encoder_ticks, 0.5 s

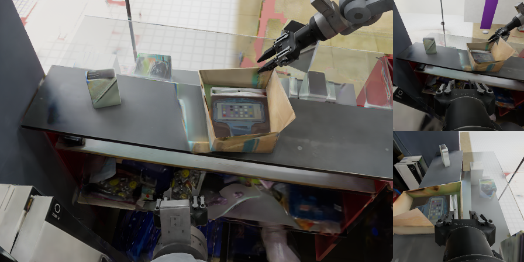R joints -113 -44 43 94 110 -4 -19, 597 -276 98, 55 45 -70, 58 -81 -7, 41. L joints 119 4 -77 -118 -82 33 16, 485 187 172, 53 -59 -61, -74 -68 2, 42. Camera 252 420 830, 37 -45 -81, -77 -64 0
758,1551,2532,3118,3303,1998,1829,41,3399,2097,1170,702,1117,2424,2234,42

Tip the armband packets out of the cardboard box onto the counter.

670,1513,2574,3074,3326,2025,1847,40,3399,2097,1170,702,1117,2424,2234,41
